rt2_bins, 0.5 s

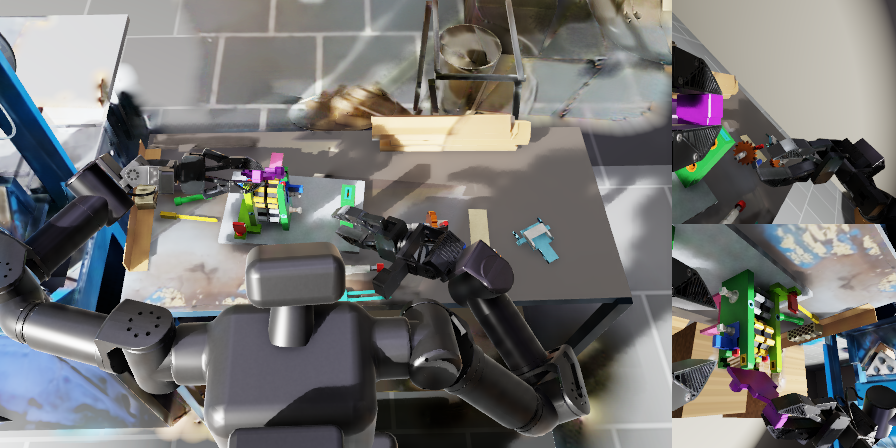R 345 -86 190, 54 79 -30, 24 20 95, 45. L 418 85 268, 7 -98 -19, -70 9 -71, 26. Camera -323 -65 1276, 52 -1 -85, -2 -100 0

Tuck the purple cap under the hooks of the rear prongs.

0 124 166 131 152 108 122 143 128 128 128 128 128 128 227
